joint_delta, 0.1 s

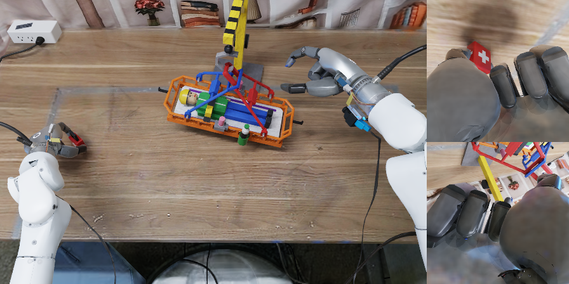R joints -57 -29 0 -124 -21 -21 36, 573 -137 265, 20 75 -62, -97 26 0, 54, tips -40 -138 230, -35 -199 231, -10 -145 132, 11 -149 125, 27 -153 115. L joints 63 22 -4 -103 60 30 -30, 556 398 26, 29 -25 -92, 65 76 0, 36, tips -30 143 236, -30 189 236, -4 146 139, 19 148 135, 33 153 123. Camera 38 34 879, 52 -1 -86, -2 -100 0

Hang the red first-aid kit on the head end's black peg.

R484497515507508519497502t500500500i500500500m500500500l500500500 L501500500500500500503464m500500500l500500500
